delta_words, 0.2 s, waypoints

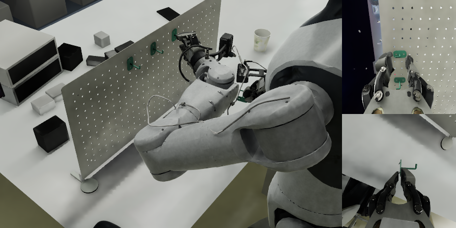R 269 893 1052, -54 82 19, 18 -11 98, 5. L 41 667 1076, -37 -2 93, 0 100 2, 32. Camera 989, 0 67 74, 100 0 0

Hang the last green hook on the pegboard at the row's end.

R right 20 up 22 away 25 tipaway 15 ccw 9 tipleft 1 close 5 L right 29 down 13 near 27 tipaway 4 tipright 16 open 1
